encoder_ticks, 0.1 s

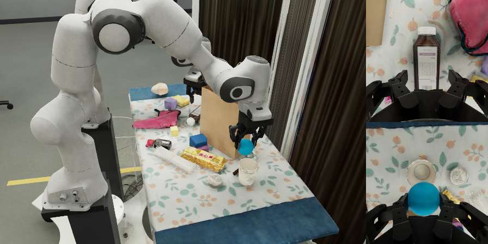R joints -27 19 28 -120 -13 136 50, 582 -255 151, 0 0 -100, -100 -5 0, 51. L joints -4 17 -3 -134 2 150 79, 513 188 83, 0 1 -100, -73 68 1, 75. Camera 200 -1069 818, 15 82 -55, 98 -18 0
1737,2265,2361,685,1904,3598,2616,51,2008,2238,2011,523,2076,3759,2950,75

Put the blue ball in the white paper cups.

1735,2266,2361,685,1904,3599,2614,51,2008,2241,2011,524,2076,3763,2950,75
